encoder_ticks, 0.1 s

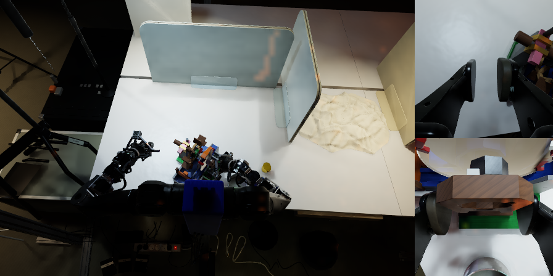R joints 20 33 -50 91 30 18 -31, 287 -36 115, 35 61 -71, 87 -50 0, 71. L joints -7 -68 24 110 -77 19 31, 320 271 238, 67 -19 -71, -9 -98 17, 24. Camera -200 -13 1278, 48 1 -88, 4 -100 1
2274,2428,1480,3083,2388,2252,1695,71,1974,1279,2326,3294,1171,2259,2406,24

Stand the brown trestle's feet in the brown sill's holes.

2273,2429,1481,3082,2379,2250,1707,57,1974,1279,2326,3294,1171,2259,2406,24
